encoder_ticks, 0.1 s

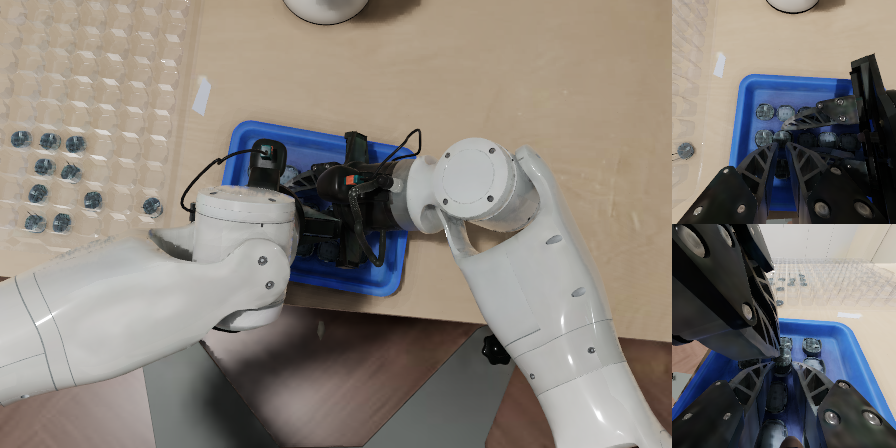R joints -53 -78 50 -52 -2 4 64, 470 63 17, 2 79 -61, 100 -2 0, 25. L joints 21 -55 5 -95 -131 22 63, 459 75 49, 34 -4 -94, -7 -100 2, 8. Camera 296 19 869, 18 -1 -98, 5 -100 2
1450,1156,2613,1453,2028,2097,2776,25,2283,1419,2102,964,553,2293,2767,8

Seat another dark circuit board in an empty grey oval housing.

1450,1156,2613,1453,2028,2097,2776,21,2290,1413,2106,971,560,2289,2762,4
